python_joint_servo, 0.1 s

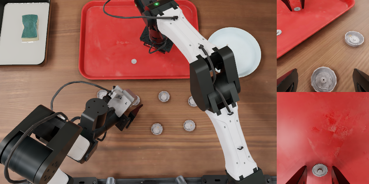R joints 27 146 126 -67 6 53, 457 -43 16, 9 -6 -99, -45 -89 2, 29. L joints -31 101 9 63 14 8, 264 47 39, 61 -64 -47, -72 -69 1, 65. Camera 17 29 913, 30 0 -95, -2 -100 0
right.servo_j([0.465, 2.555, 2.193, -1.164, 0.097, 0.917])
right.gripper.move(0.029)
left.servo_j([-0.535, 1.763, 0.159, 1.094, 0.244, 0.141])
left.gripper.move(0.065)

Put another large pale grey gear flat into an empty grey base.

right.gripper.move(0.030)
left.servo_j([-0.527, 1.747, 0.150, 1.112, 0.243, 0.142])
